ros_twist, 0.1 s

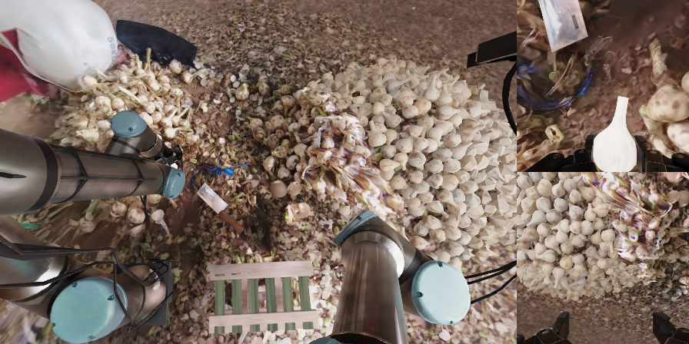R 376 -413 565, 49 0 -87, 0 100 0, 88. L 417 324 56, 0 0 -100, -48 88 0, 45. Camera 82 -5 893, 33 0 -94, -5 -100 -2

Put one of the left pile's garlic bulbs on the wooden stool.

right_twist: {linear: {x: 0.000, y: 0.000, z: 0.000}, angular: {x: 0.00, y: 0.00, z: 0.00}}
right_gripper: {position: 0.088}
left_twist: {linear: {x: 0.003, y: 0.004, z: 0.026}, angular: {x: 0.00, y: 0.00, z: 0.00}}
left_gripper: {position: 0.004}
